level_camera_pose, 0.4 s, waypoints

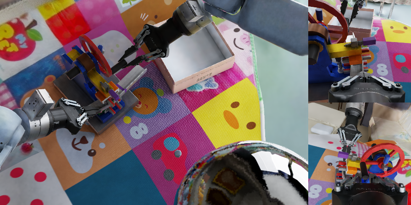R -77 943 504, -80 51 -32, -51 -29 81, 18. L -145 1010 401, 58 70 42, 58 0 -81, 3. Camera 1113, 0 92 39, 100 0 0
R481736376420551468449471581018 L464753350558570542558500419003

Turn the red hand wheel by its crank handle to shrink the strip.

R481735376420550468449471581000 L465753348558571541557500418000
